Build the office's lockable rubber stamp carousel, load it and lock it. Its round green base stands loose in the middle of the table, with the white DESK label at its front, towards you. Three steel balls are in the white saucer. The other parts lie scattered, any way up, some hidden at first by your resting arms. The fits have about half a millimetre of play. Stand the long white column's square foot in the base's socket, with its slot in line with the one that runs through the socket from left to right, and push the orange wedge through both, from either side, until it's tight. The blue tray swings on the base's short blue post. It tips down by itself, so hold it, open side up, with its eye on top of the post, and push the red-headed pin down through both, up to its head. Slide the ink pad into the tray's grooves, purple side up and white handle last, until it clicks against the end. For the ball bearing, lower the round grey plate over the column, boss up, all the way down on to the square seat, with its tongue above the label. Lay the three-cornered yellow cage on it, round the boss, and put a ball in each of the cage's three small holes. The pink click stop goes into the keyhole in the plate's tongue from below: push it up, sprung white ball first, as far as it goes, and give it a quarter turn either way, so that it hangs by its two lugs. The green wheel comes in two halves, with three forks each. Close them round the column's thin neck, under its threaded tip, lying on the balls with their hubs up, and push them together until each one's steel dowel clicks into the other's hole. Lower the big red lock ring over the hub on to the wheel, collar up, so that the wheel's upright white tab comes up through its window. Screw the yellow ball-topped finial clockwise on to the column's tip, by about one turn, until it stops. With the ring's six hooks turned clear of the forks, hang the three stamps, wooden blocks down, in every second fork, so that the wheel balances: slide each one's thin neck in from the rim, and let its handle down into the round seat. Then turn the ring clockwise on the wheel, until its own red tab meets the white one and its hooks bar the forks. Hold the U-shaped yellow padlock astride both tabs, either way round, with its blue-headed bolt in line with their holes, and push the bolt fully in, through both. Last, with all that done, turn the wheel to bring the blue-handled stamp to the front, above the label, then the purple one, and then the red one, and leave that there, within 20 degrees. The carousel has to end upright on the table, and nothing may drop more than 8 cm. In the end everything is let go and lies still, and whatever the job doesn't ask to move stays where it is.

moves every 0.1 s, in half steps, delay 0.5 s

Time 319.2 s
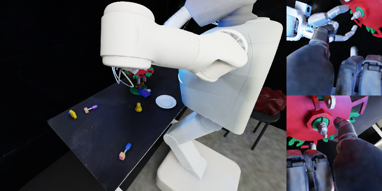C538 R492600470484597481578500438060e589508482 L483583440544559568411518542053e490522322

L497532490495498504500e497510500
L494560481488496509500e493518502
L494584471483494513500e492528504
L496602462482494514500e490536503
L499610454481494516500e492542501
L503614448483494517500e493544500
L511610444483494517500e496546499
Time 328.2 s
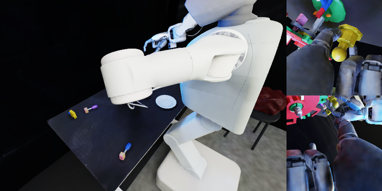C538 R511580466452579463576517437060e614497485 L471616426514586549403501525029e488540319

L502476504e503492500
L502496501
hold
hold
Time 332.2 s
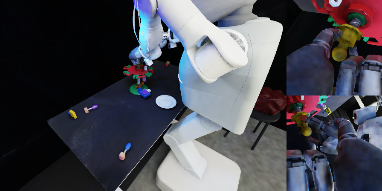C538 R511580466452579463576517437060e614497485 L490597467505587550401498514029e507501381

hold
L500504500
L500506500
L500506500
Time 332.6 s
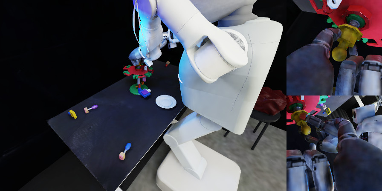C538 R511580466452579463576517437060e614497485 L490598467506587550401498514029e506501381

L501506498
L500500500
hold
hold
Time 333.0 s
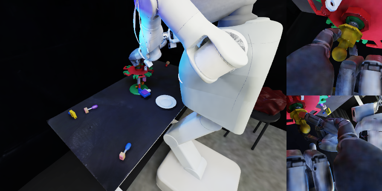C538 R511580466452579463576517437060e614497485 L490599467505587550401498514029e507501382

hold
hold
L500502500500514500490
L500502500500530500490
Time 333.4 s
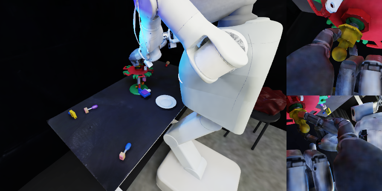C538 R511580466452579463576517437060e614497485 L490599468505586550401498514029e507502383

L497502498501534498490
L497500498501534498490
L498500499500534500490
L498500499500534500490
L498500499500534500490e478516479
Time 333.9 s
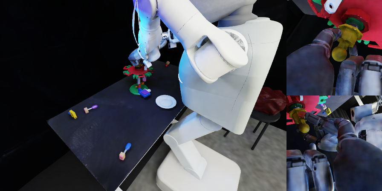C538 R511580466452579463576517437060e614497485 L490600468509587549402498522029e506502381

L498500499500534500490e479518482
L498502499501532498490
L498502499501534498490
L498502499500534500490
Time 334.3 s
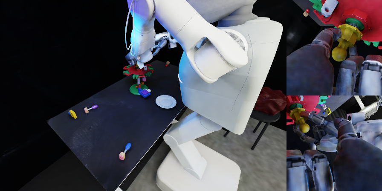C538 R511580466452579463576517437060e614497485 L490600468522586545412498547029e502503377

L497502500500534500490
L498500499500534500490
L498502499500534500490
L500502500500534500490
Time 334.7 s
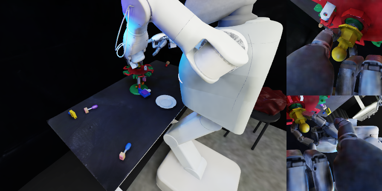C538 R511580466452579463576517437060e614497485 L489600468533586538426498568029e499506374

L500502500500534500490
L498502499500520500490e485528497
Le487516488
hold
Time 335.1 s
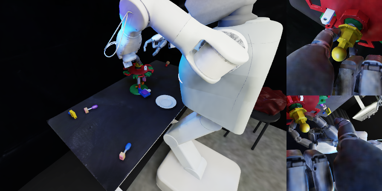C538 R511580466452579463576517437060e614497485 L489600468542586528446498584029e497510375

hold
hold
hold
L500500500500498500506
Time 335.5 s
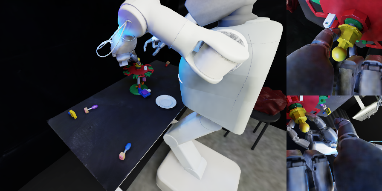C538 R511580466452579463576517437060e614497485 L489600468547586520463498593029e495515377

hold
hold
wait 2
L500500500500500500516
L500500500500500500516
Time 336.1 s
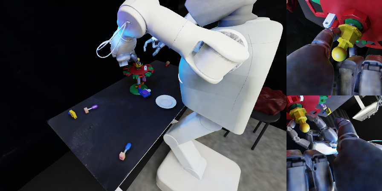C538 R511580466452579463576517437060e614497485 L489600468547586520463498593029e495515376

L500500500500500500508
hold
hold
hold
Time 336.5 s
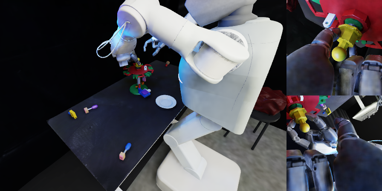C538 R511580466452579463576517437060e614497485 L489600468546586520462498593030e495515376

L509480504
L518460509
L517458510500492500500
L517466507499486502500e498478472
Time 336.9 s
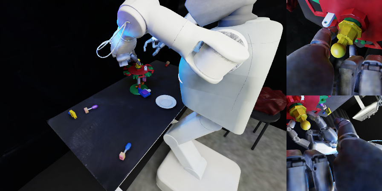C538 R511580466452579463576517437060e614497485 L489600468546586520462498593038e495515376

L508478506499474504500e498478469
L502486504499464504500
L500488503502464501500
L498486503504464501500
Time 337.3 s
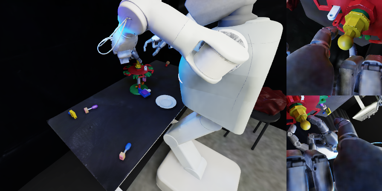C538 R511580466452579463576517437060e614497485 L491595469546586521461499592038e496512375

L494486501506464499507
L493486500508464496507
L489486495508464493506
L489488492508464493500
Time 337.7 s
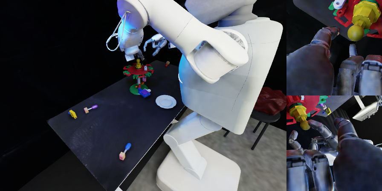C538 R511580466452579463576517437060e614497485 L493591470539587529443498582038e496507370

L490490493505470494500
L492494494502478494500
L494496495501482496500
L496496495500484497500
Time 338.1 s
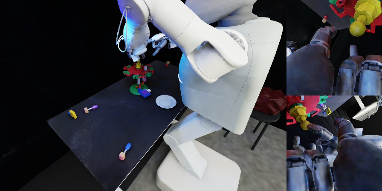C538 R511580466452579463576517437060e614497485 L492588469531585543423496563044e497503367

L496496495500482497500
L496498495498480499500
L499500494498478499500
L500500497498484499500
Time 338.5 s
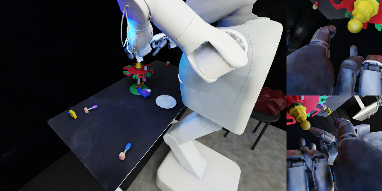C538 R511580466452579463576517437060e614497485 L490587468525583551411499546046e497502365

L501500496496482499500
L499500494494476501500e533474529
L501500496494478501500e540470537
L504500495495478504500
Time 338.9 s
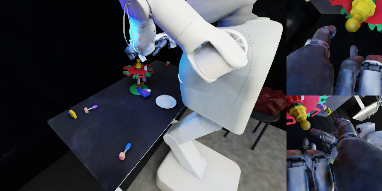C538 R511580466452579463576517437060e614497485 L489587466519583553405500533046e499501366

L504502495492476504500
L505502496492478504500
L501500498496488502500e532484524
Le521488513
